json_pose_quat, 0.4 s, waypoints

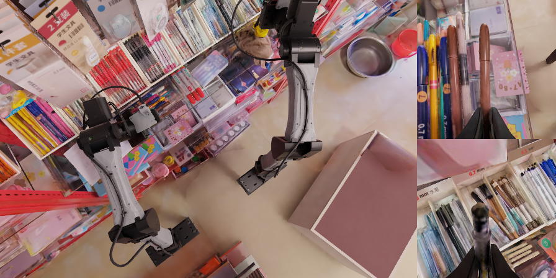R 402 -457 190, 87 -32 -38, -41 -90 -17, 10. L 361 28 29, 9 -62 -78, -98 9 -19, 8. Camera 62 7 802, 18 -13 -98, -59 -81 0
{"right": {"position": [0.402, -0.457, 0.190], "rotation": [0.045, 0.801, -0.223, 0.554], "gripper": 0.010}, "left": {"position": [0.361, 0.028, 0.029], "rotation": [0.175, 0.614, -0.717, 0.279], "gripper": 0.008}}

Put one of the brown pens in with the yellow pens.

{"right": {"position": [0.399, -0.510, 0.186], "rotation": [0.066, 0.794, -0.250, 0.551], "gripper": 0.000}, "left": {"position": [0.350, 0.030, 0.051], "rotation": [0.167, 0.603, -0.719, 0.302], "gripper": 0.000}}
